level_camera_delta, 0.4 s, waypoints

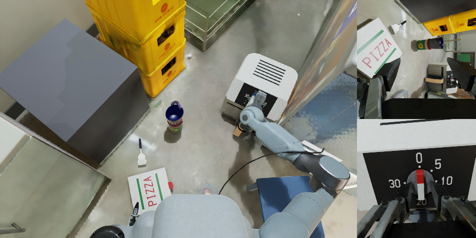R 400 1176 577, 33 71 62, 88 0 -48, 33. L -193 1138 37, 8 47 88, 24 -86 44, 79. Camera 1449, -1 93 37, 100 1 0

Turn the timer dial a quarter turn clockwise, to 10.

R500501500500500500486 L500500500500500500501
